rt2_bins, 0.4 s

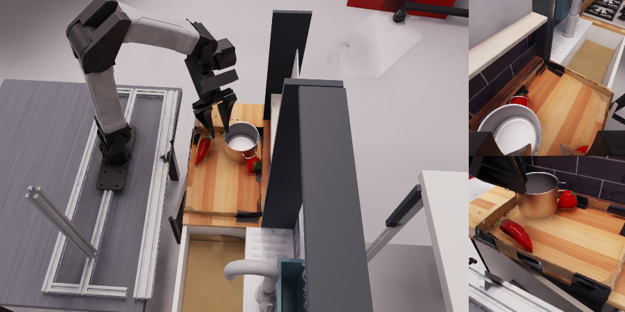R 273 51 90, 41 -72 -56, -84 -53 6, 37. Camera 341 -543 934, -2 53 -85, 100 6 1

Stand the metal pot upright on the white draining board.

0 135 117 117 127 129 129 125
